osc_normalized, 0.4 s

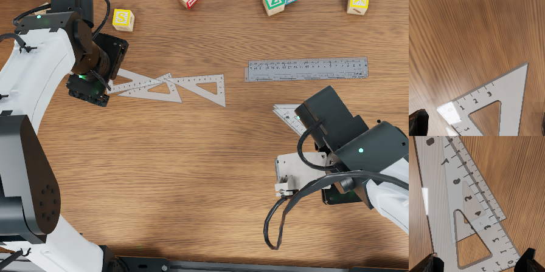R 189 -119 70, 1 1 -100, 99 13 1, 55. L 353 274 23, 3 0 -100, 95 -31 3, 73. Camera 139 2 851, 13 11 -99, 3 -99 -11

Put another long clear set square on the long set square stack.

[0.000, 0.000, 0.000, 0.000, 0.000, 0.000, 0.01, -0.002, -0.003, -0.004, -0.001, 0.000, 0.000, -0.23]
